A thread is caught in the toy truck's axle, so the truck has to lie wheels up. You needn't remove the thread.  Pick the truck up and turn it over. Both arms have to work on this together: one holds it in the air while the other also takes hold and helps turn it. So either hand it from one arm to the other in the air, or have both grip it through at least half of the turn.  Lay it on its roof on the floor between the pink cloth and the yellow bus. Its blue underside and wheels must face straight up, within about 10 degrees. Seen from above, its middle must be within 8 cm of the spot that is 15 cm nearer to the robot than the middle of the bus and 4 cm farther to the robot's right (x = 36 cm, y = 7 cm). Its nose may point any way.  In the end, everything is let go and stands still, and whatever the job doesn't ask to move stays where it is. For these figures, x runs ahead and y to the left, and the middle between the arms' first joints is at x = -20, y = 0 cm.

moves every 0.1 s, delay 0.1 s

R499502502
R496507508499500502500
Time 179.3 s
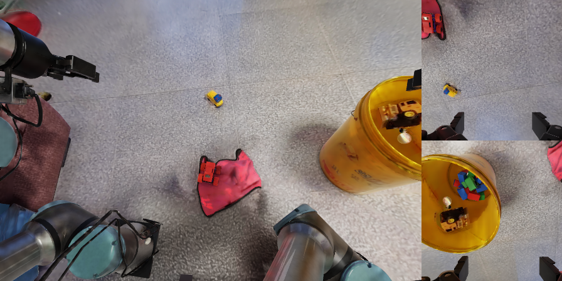C565 R600583315510587548401503514087 L416590339504589544401498513087

R491516517498500505500
R484527528496500508500
R475540539494500510500
R462553549491500512500
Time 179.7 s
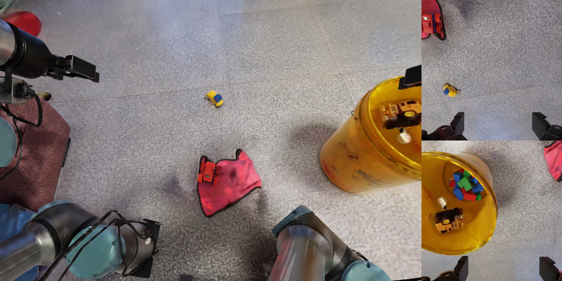C565 R598586318506588547401500514087 L416590339504589544401498513087

R447566557489500513500
R429579561487500513500
R410592560484501513500
R425574545487501509500
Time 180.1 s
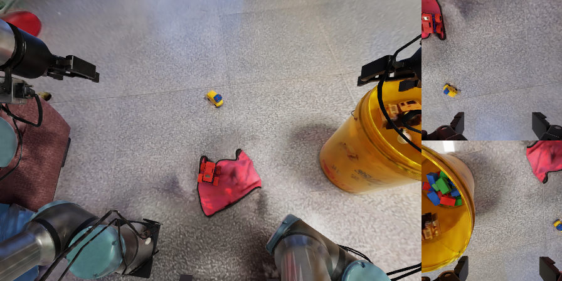C565 R587601331497592540402490515087 L416590339504589544401498513087

R410582539486501508500
R396591531485501506500
R414574522488501504500
R397586513486501503500
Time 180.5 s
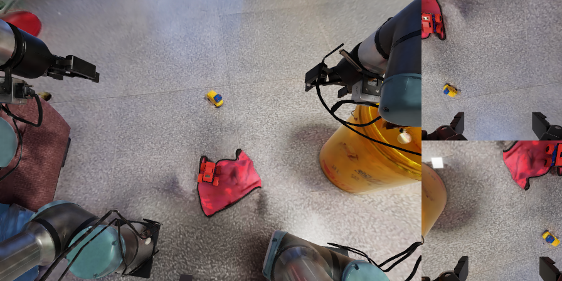C565 R566621343490595529403484517087 L416590339504589544401498513087

R423564506490501501500
R405578497488501500500
R390591484487501499500
R409575484489501498500
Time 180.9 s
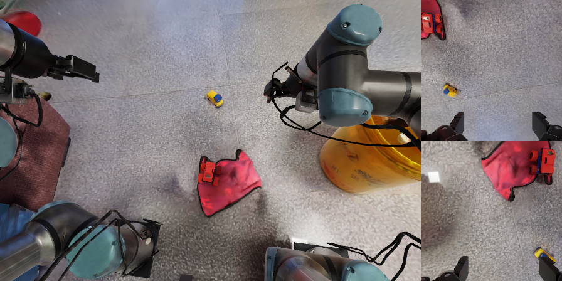C565 R544639345488597519403484519087 L416590339504589544401498513087

R398585471489501497500
R395590458489501495500
R417572463492501496500
R415577452492501494500
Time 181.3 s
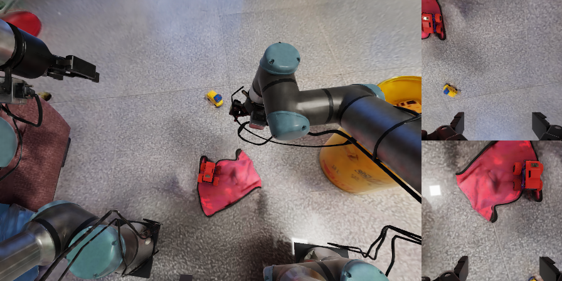C565 R519660340490599509403488521087 L416590339504589544401498513087

R419577444493501494500
R421578437493501493500
R429574435494501493500
R442563441496500493500
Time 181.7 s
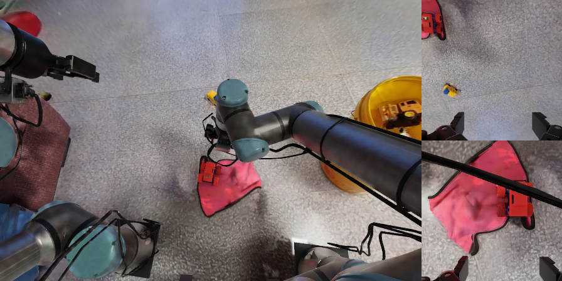C565 R499678328495600503403494523087 L416590339504589544401498513087

R458547454497500495500
R474531469498500496500
R485518482
R493509491
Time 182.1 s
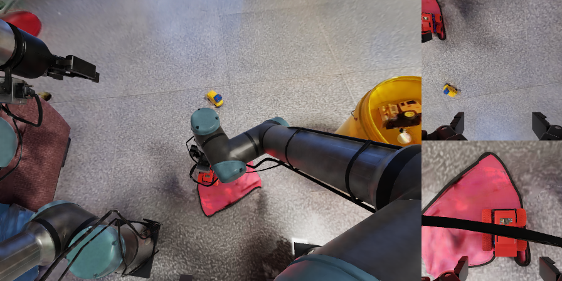C565 R487690316499600500403499523087 L416590339504589544401498513087

R497505496
R499502498
hold
hold
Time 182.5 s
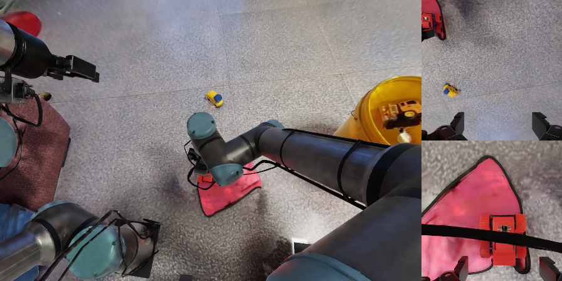C565 R486692314500600499403501523087 L416590339504589544401498513087

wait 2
R499505499
R498509498
R497514496501500501500
R497517495
R497519495
R498520496
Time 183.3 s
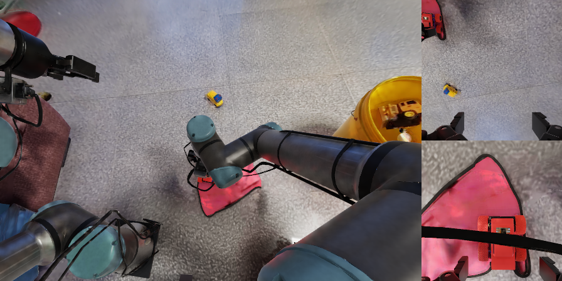C565 R486695314500600500403500523087 L416590339504589544401498513087

R498520497500499500479
R499521497500499500479
R499521498500499500479
R500521498
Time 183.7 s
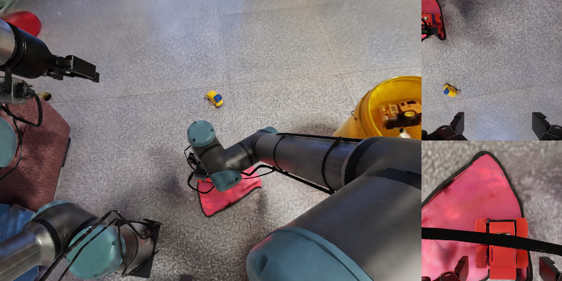C565 R485700313500600501403500523079 L416590339504589544401498513087

R500519498500500500494
R500516499
R500511499
R500507499
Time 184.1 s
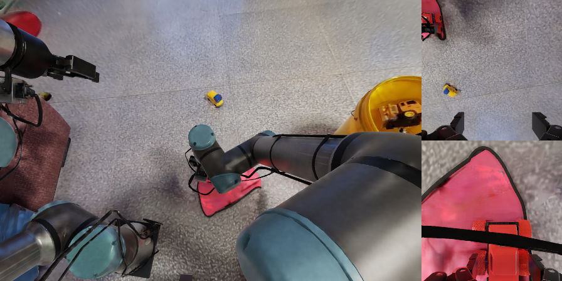C565 R485704313500600501403500523066 L416590339504589544401498513087

R501504499500500500460
R501502499500500500460
R501501499500500500460
hold
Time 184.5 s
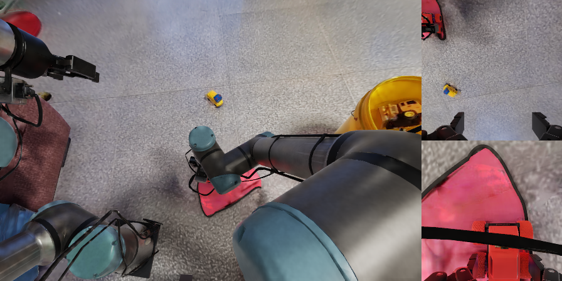C565 R485705313500600501403500523058 L416590339504589544401498513087

R500500500500500500460
R500500500500500500462
R500500501500500500462
R500500501500500500462
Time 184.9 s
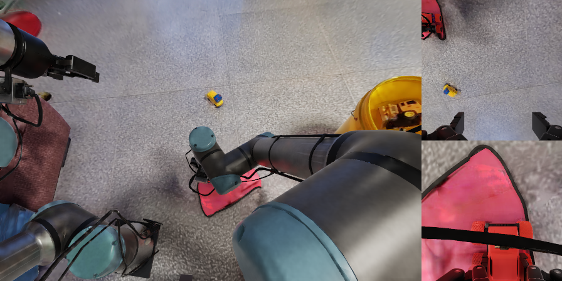C565 R485706313500600501403500523038 L416590339504589544401498513087

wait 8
R499489505
R498478510
R496468518500505505490
R494460525500511511490
R492456531499516517490
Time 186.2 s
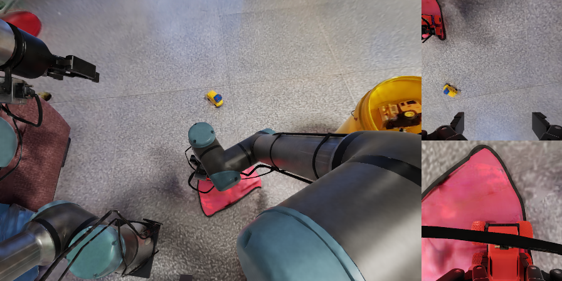C565 R485702315499600500403499524038 L416590339504589544401498513087

R492454536499520520490
R491452542499522522490
R491451546499524523490
R491450550499524524490
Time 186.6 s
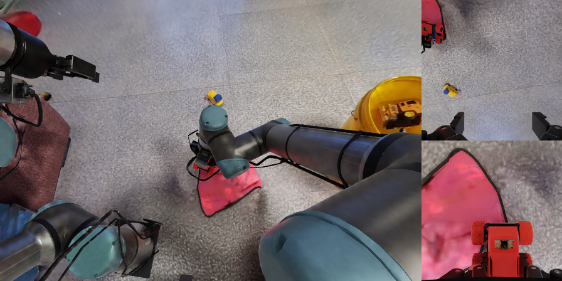C565 R483692323484599501409485538038 L416590339504589544401498513087

R491449554500524524490
R491448557500524524490
R491447559500524524490
R491447561500524524490
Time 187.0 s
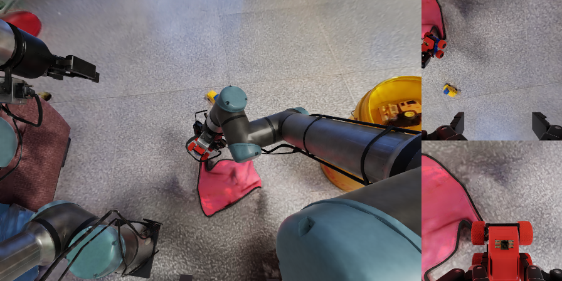C565 R481680336465594506423468556038 L416590339504589544401498513087

R491446562499524524490
R491445563499524524490
R491445563499524524490
R492446562499524524490
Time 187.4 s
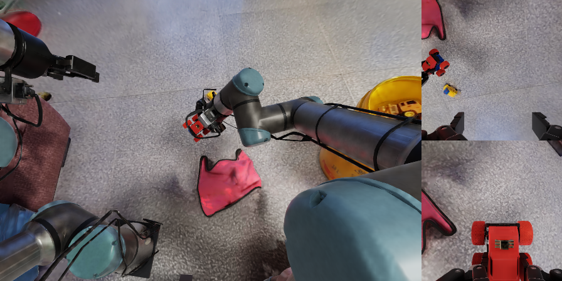C565 R479667351449585515444455570038 L416590339504589544401498513087

R493447561499524524490
R493447559499524524490
R494447557499524524490
R494447554499524524490
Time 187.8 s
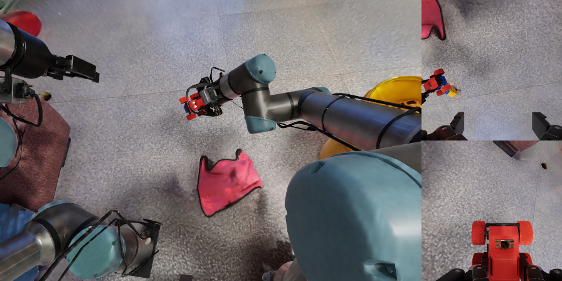C565 R477655366438574526469447579038 L416590339504589544401498513087

R495447551499524524490
R496453543499522521490
R497459536499519519490
R498471524500513513490
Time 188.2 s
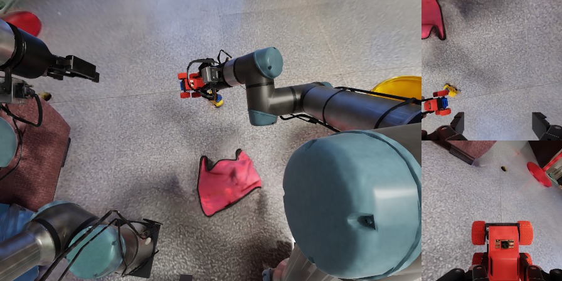C565 R476642378431561539496444582038 L416590339504589544401498513087

R499481515500508509490
R499489508500504505490
R499494504500502502490
R500497502
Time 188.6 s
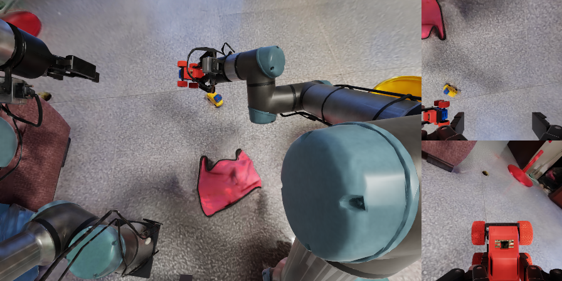C565 R476637383430555545508444582038 L416590339504589544401498513087

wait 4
L502501501
L506503504500503499500
L513506509499507499500
L521510515498512498500
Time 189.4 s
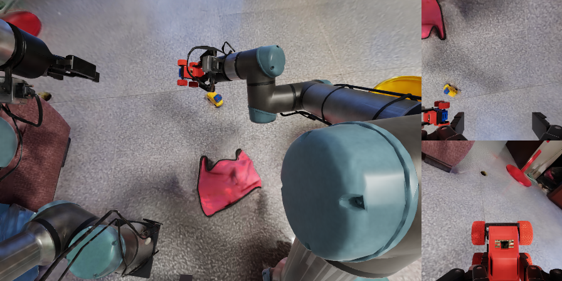C565 R476637383430555545509444582038 L416590339505589545401499513087

L530515521498517497500
L538519528498522496500
L545523533499527495500
L551526538500532493500
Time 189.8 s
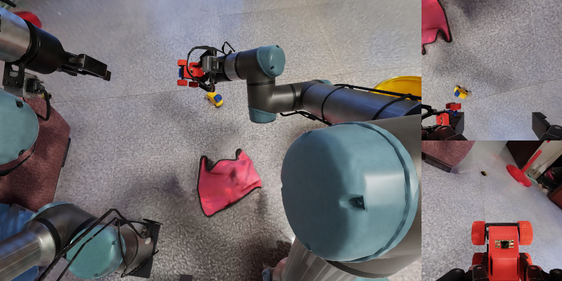C565 R476637383430555545509444582038 L423593344512590542403501526087

L555529542502535492500
L558531545504539491500
L559533546507541490500
L559534547510543488500
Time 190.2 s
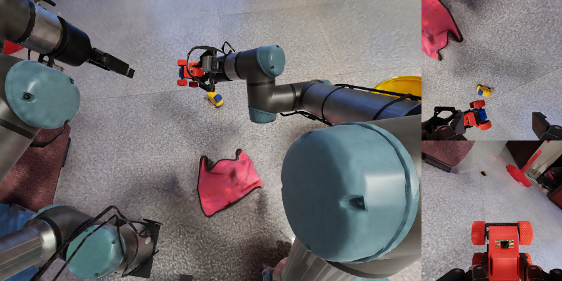C565 R476636383430555545509444582038 L436599353529588537415506552087

L557534546513544487500
L553534545516545486500
L549534543520544485500
L544534540523543484500
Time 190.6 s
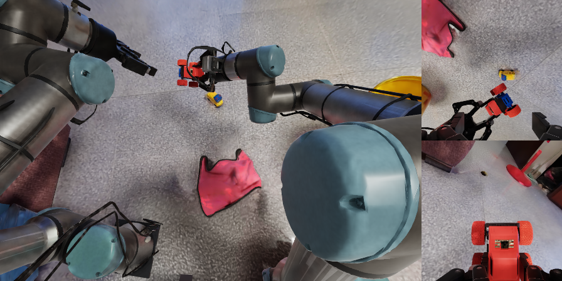C565 R476636383430555545509444582038 L450607364551581530440508580087

L538533536526542483500
L532532531528540483500
L526530526530537483500
L520528521531534483500
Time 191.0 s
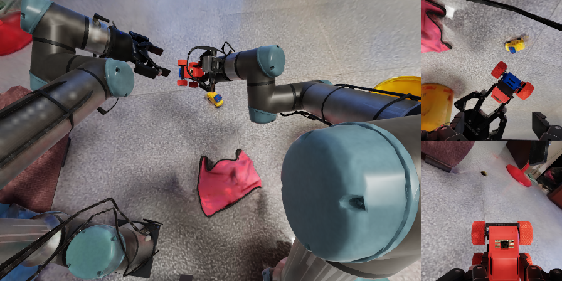C565 R476636383430555545509444582038 L460615374571567523473496596087

L514526516532531483500
L509524511532528483500
L505522507530525484500
L501520503528521485500
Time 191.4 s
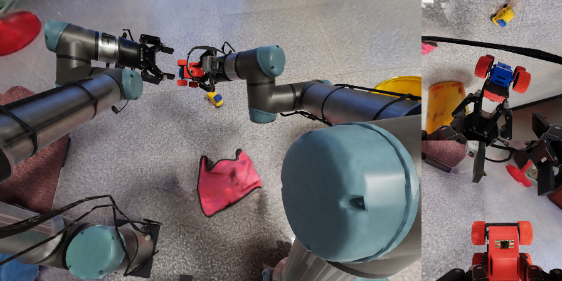C565 R476636383430555545509444582038 L465621378585550517497472596087

L499517500525518487500
L498514499522514488500
L497511498518511491500
L497509498513507493500
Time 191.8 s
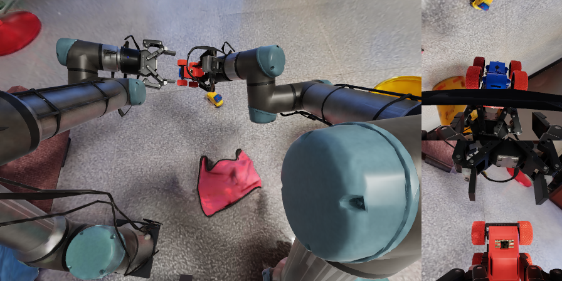C565 R476636383430555545509444582038 L465625379592536512507452587087

L498506498508504496500
L499504499505502497500
L499503499
hold
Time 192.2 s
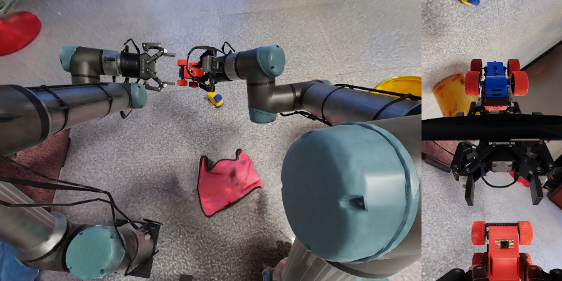C565 R476636383430555545509444582038 L464627378595531511509444583087

hold
hold
hold
hold
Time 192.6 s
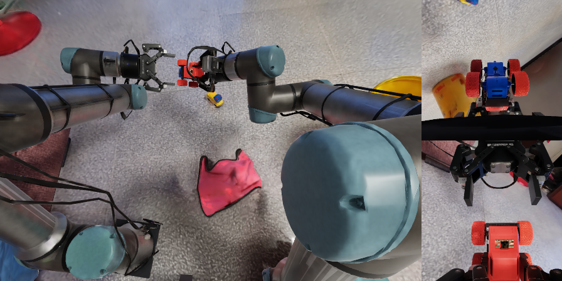C565 R476636383430555545509444582038 L464627378595530511509443582087

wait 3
L503502502
L506505503
L508507504
L510507504500501501474
L511507504500501501474
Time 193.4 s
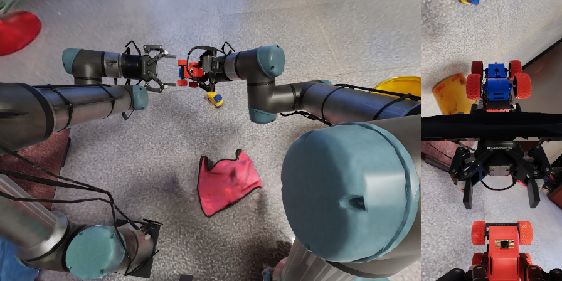C565 R476636383430555545509444582038 L465628378595530510509444582087

L511506504500501500474
L510505504
L510504503500500500488
L509504503
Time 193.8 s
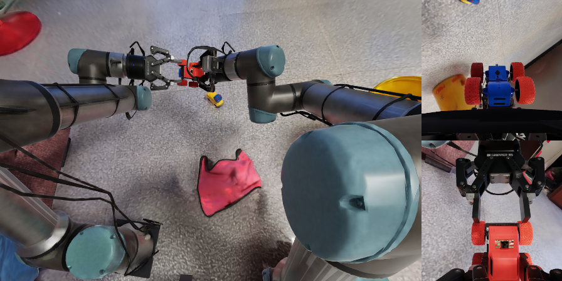C565 R476636383430555545509444582038 L468630379595530510509444582061

L509503502
L508503502
L507502502
L507502502
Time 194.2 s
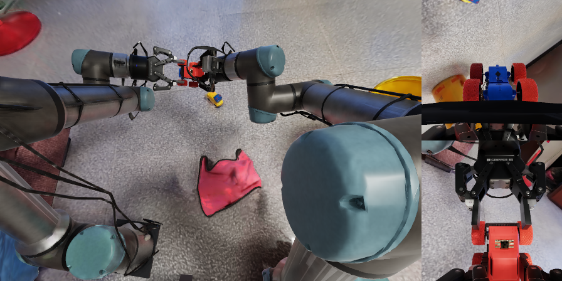C565 R476636383430555545509444582038 L470631379595530510509444583062

L506502502
L505501502
L505501502
L504501501
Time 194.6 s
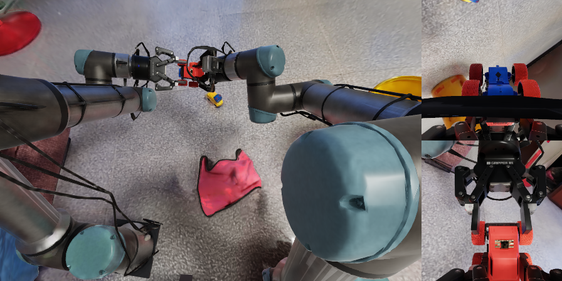C565 R476636383430555545509444582038 L471631380595530510509444583062

L505501501
L505501501
L505501501
L504501501
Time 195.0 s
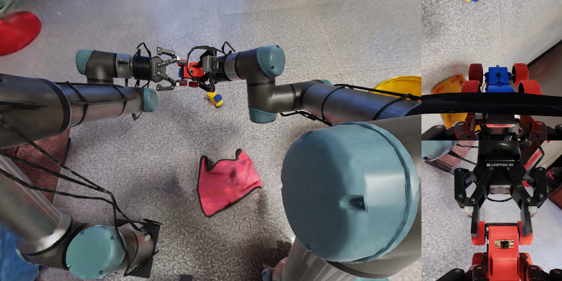C565 R476636383430555545509444582038 L472632380595530510509444583062

L504501501
L504500502
L504500502
L505500502
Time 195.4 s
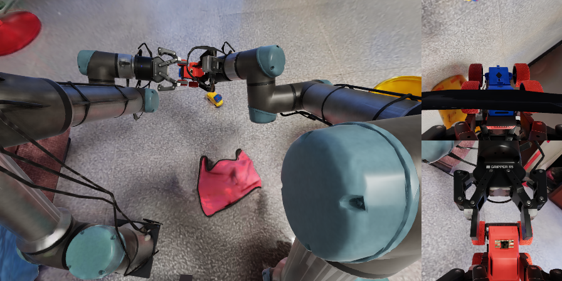C565 R476636383430555545509444582038 L473632380595530510509444583062

L504500501
L503500501500500500460
L502500501500500500460
L501500501500500500460
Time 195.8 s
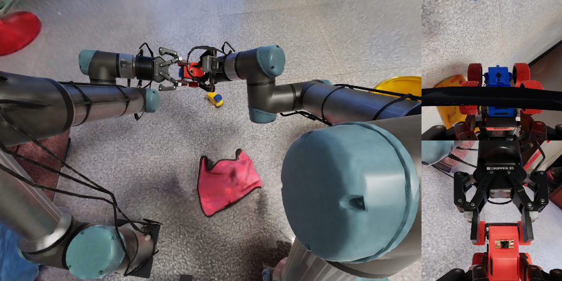C565 R476636383430555545509444582038 L474632380595530510509444583062

hold
L501500501500500500460
L501500500500500500462
L501500500500500500462
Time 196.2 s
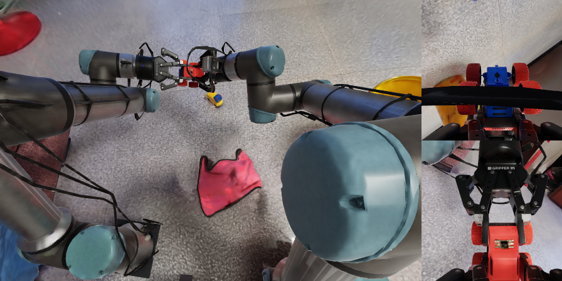C565 R476637383430555545509444582038 L474632380595531510509444583038

L501500500500501500462
hold
hold
hold
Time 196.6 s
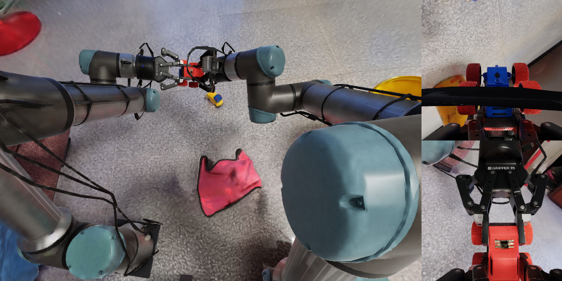C565 R476637383430555545509444582038 L474632380595531510509444583038

hold
hold
hold
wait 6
R499499500500500501518
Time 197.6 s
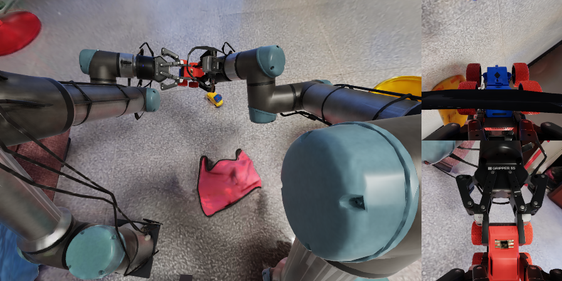C565 R476637383430555545509444582038 L474632380595531509510444582038

R499499500500500501518
R499499500500500501518
R499499499500500500518
R500500499500500500513
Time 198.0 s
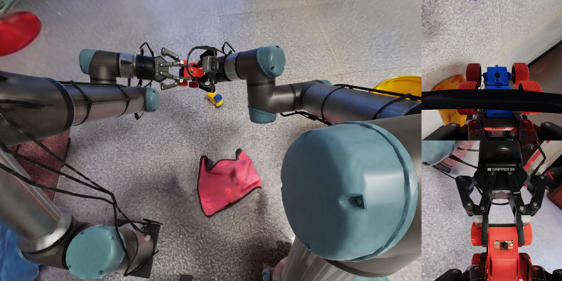C565 R476637383430555545509444582049 L474632380595531509510444582038

hold
hold
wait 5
R513489493500500500531
R525479485500500500531
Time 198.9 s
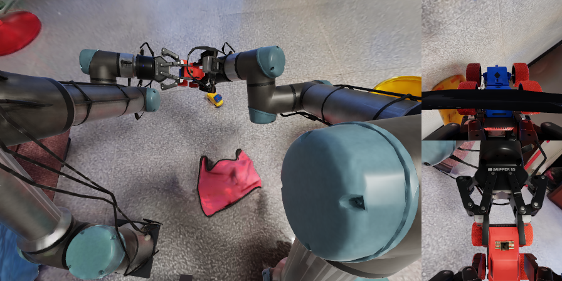C565 R476637383430555545509444582056 L474632380595531509510444582038

R542467475500500500531
R554458467500500500531
R555452466500500500516
R553449467
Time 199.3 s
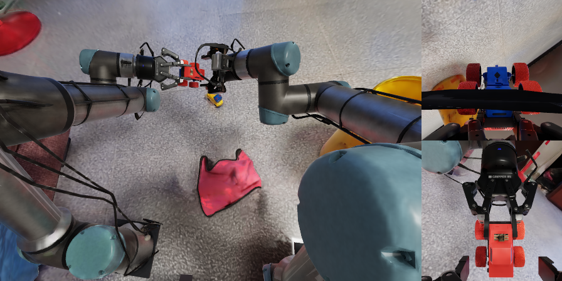C565 R484629378430555545509444582086 L474632380595531509510444582038

R544446472
R536444477
R524457484
R515470490
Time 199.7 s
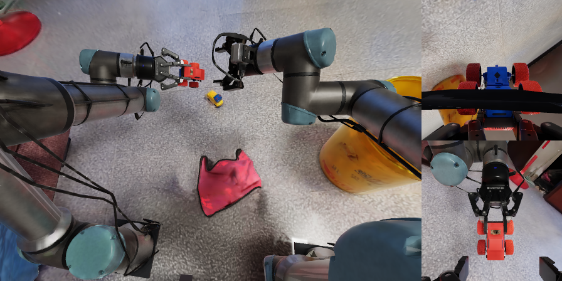C565 R495617370430555545509444582087 L474632380595531509510444582038

R508483495
R504491498
R502495500
R501497501
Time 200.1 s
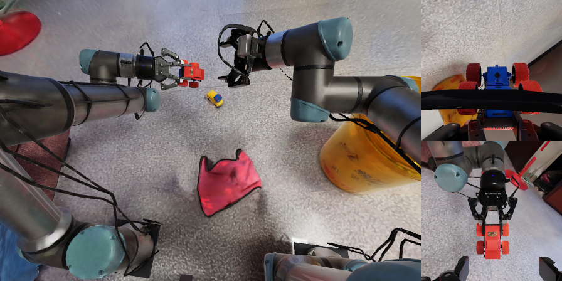C565 R498611368430555545509444582087 L474632380595531509510444582038

hold
hold
hold
hold
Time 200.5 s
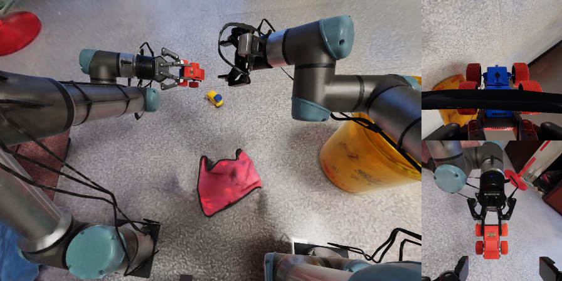C565 R498611369430555545509444582087 L474632380595531509510444582038

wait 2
L500500500512503501490
L500500500524507503490
L500500500545514505490
L500500499562520507490
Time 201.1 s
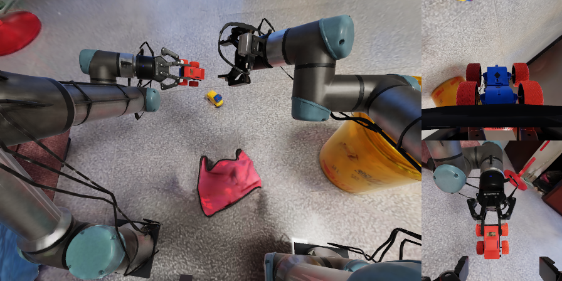C565 R498611369430555545509444582087 L474632380595530510512437577038

L500501499575524508490
L500501499583527509490
L500501499587528510490
L500500499589529510490
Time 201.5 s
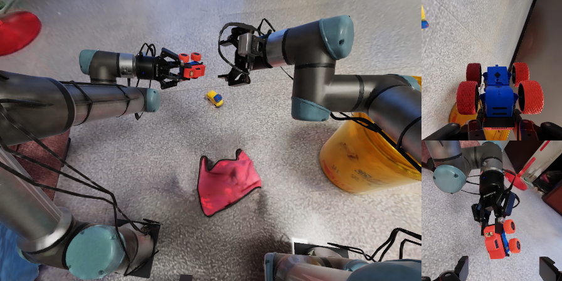C565 R498611369430555545509444582087 L474632381595530510527408528038

L500500499592530510490
L500500499594531511490
L500501499597531511490
L500501499599532511490
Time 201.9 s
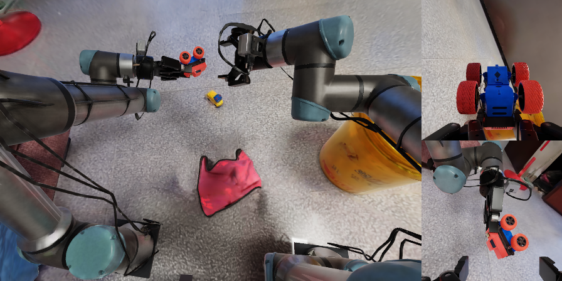C565 R498611369430555545509444582087 L474632380595530509531414459038

L500500499602533511490
L500500499605534512490
L500500499585528510490
L500500499566522507490
